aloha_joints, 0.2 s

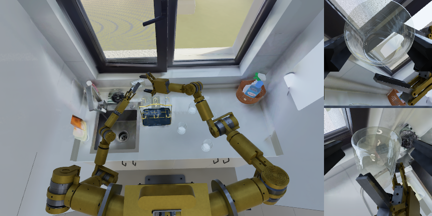R joints -28 95 82 -50 39 60 75, 666 137 266, 46 76 -46, -53 -18 -83, 89. L joints 64 97 -84 -95 -27 24 -25, 657 170 271, 81 -55 18, -46 -43 78, 66. Camera 8 2 1189, 45 1 -89, -3 -100 -2
[1.121, 1.691, -1.457, -1.650, -0.463, 0.416, -0.437, 0.72, -0.482, 1.661, 1.434, -0.880, 0.674, 1.047, 1.310, 0.98]

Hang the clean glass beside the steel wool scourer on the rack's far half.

[1.121, 1.691, -1.457, -1.650, -0.463, 0.416, -0.437, 0.27, -0.449, 1.694, 1.453, -0.758, 0.671, 0.977, 1.257, 0.96]
